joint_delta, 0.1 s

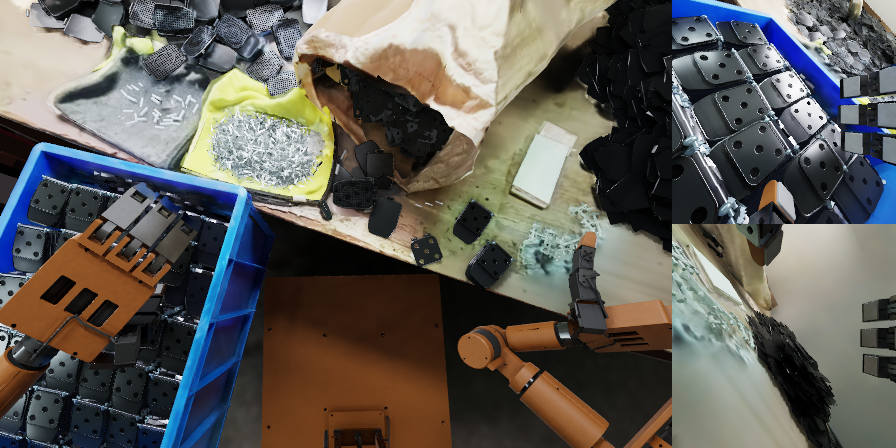R joints 99 -81 -140 -57 -113 129 150, 319 -437 103, 93 -1 -38, 2 100 1, 114, tips -129 -30 147, -227 -163 110, -205 -195 107, -177 -221 95. L joints -140 -12 30 114 -69 56 -130, 298 376 81, 15 36 -92, 98 9 20, 89, tips -132 49 137, -181 148 121, -157 178 123, -128 202 112. Camera 271 62 636, 17 -1 -98, -2 -100 1

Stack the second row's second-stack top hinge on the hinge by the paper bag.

Ri501500501m501500501r500500500 L499500500501499498499474t502502499i512489501m527474505r525475504
